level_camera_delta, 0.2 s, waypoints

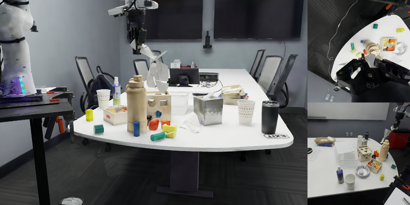R -71 33 1197, 0 100 1, -50 -1 87, 25. Camera 403, 0 20 98, 100 1 0

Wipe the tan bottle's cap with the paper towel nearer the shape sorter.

R473496491499509500475
